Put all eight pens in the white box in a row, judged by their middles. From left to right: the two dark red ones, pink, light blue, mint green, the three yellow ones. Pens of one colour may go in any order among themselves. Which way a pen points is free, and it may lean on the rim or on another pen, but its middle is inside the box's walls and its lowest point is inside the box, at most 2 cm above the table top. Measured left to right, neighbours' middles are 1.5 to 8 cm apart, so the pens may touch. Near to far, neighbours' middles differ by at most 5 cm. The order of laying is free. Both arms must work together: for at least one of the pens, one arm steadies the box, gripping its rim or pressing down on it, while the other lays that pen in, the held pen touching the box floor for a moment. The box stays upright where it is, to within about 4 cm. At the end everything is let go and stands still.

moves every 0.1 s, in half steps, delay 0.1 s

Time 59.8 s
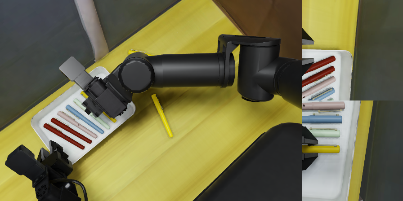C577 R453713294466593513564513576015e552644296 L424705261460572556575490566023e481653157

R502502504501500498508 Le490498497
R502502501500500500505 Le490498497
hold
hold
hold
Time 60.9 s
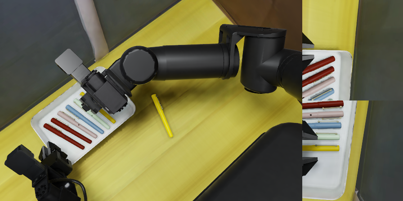C577 R454700295467593513564512576031e554642301 L424705261460572556574490566010e480653156

R505462509e509482528 L500500500500500500495e488496496
R510470510e511478532 Le487496494
R510474516
R508478506
R506482505
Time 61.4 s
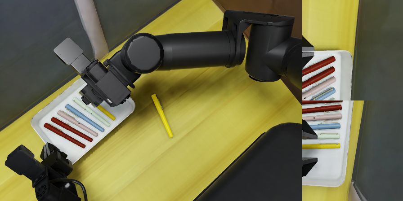C577 R457692298467593514564512576032e556639306 L424705261460572557575490566002e479653155

R503484505 L500500500500500500504
R504484508e505484519
R505484507e505482522
R505486507
R503490503
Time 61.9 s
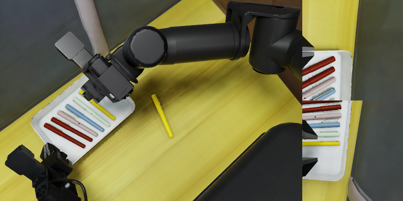C577 R458688299467593514564512576032e557636309 L424705261460572557575490566002e479652155

R502494501
R500496500
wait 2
R498498499e500500500
R493498499499500504500e504502498
R487498500498498509500e507506495
R482498501499498514500e510512490
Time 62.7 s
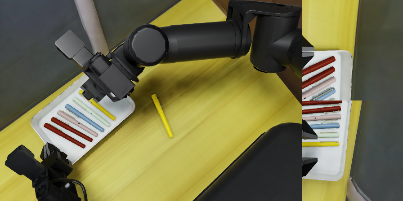C577 R457687300465593513564513576032e558636309 L424705261460572557575490566002e479652155

R479498501499498517500e513516487
R478498502499498520500e517518485
R475496506501498524500e519520482
R475496508501498524500e522522479
R478496511503496525500e524524476
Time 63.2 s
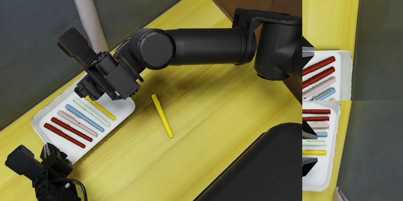C577 R451686301448584513558524578032e562640306 L424705261460572557575490566002e479652155

R479494514504496527500e527526473
R486494514506496525500e528526471
R492496519507494523500e531526468
R498496522507492523500e532524467
R506500528509494520500e536524465
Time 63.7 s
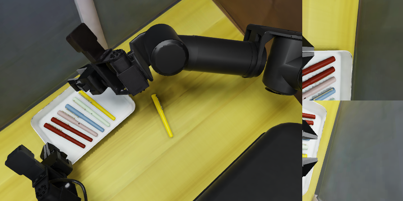C577 R446684306429569514547531583032e569646299 L424705261460572557575490566002e479652155

R515504530512494517500e537522463
R523510529512492514500e539522462
R533514529511490512500e541520461
R543520532512490507500e543518460
R552526534513492503500e543514460
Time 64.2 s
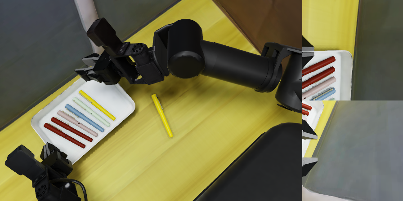C577 R451685314419556515535527590032e578651291 L424705261460572557575490566002e479652155

R559532532514492498500e543512460
R567536528514492496500e541510461
R573538528512492492500e541508461
R580542526510492488500e539506462
R582540525508492486500e537504463
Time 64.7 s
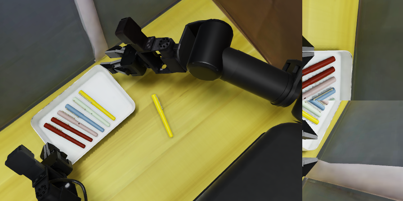C577 R467693322419557515527513595032e588653281 L424705261460572557575490566002e479652155

R585540522507494485500e536502465
R582538520507496485500e534500468
R580536516505496484500e531498471
R577532513503496484500e527498473
R571528511501496486500e524498476
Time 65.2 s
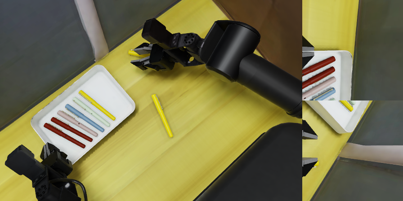C577 R487702327427566514522504597032e596654274 L424705261460572557575490566002e479652155

R561524508503498487500e521496481
R550518505502498488500e517498483
R537512502501498493500e513498487
R522508502e508498493
R508504499e503500497
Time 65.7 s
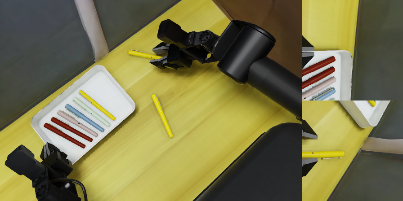C577 R499706329433573514520500598032e600653270 L424705261460572557575490566002e479652155

R504502501
hold
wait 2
R491506508
R479508516
R472516519
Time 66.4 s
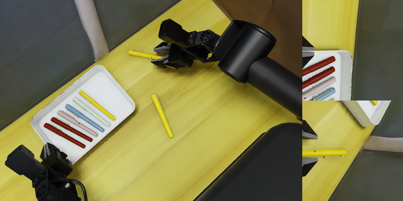C577 R499707330433573514520500598032e600653270 L424705261460572557575490566002e479652155

R471524517
R481526511
R488522506
R494516501
R496512499
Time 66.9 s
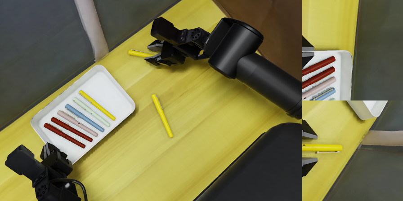C577 R495712334433573514520500598032e595654273 L424705261460572557575490566002e479652155

R498506499498498499468e501498508
R498502499498498499468e502498510
R500500500501500498479
R498502499500500500489
R498502496500500500489
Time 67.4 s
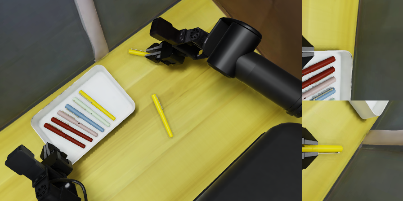C577 R495713334433573514520500598012e595654274 L424705261460572557575490566002e479652155

R500502497500500500489
R497474495
R495446493
R477414481
R464400468
R468432476
